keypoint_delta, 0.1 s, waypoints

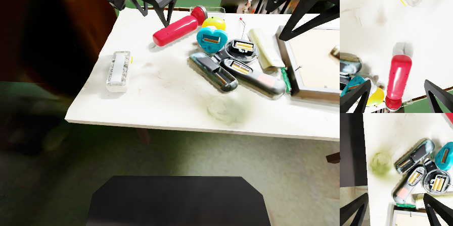R 181 133 261, -27 96 3, 8 0 100, 84. L -41 224 444, 13 98 12, -73 1 68, 83. Base. Camera 326, 0 86 51, 100 0 0

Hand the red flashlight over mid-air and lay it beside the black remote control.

R499501500502500504502499495 L508499511505499510502500493 B500500500
